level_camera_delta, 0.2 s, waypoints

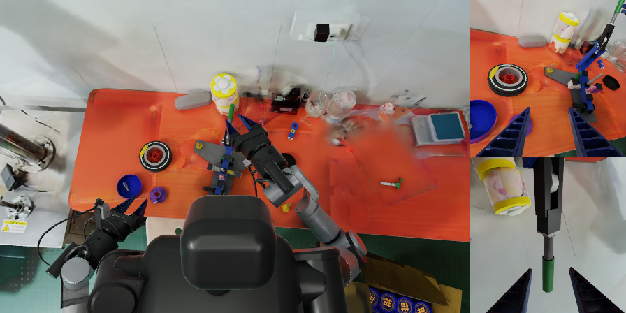R -4 938 431, -53 28 80, -84 -26 -47, 48. L -312 1029 186, 42 36 83, 89 -35 -29, 49. Camera 1244, 0 95 31, 100 0 0

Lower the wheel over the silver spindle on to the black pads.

R509497490500500500502 L500500500500500500501
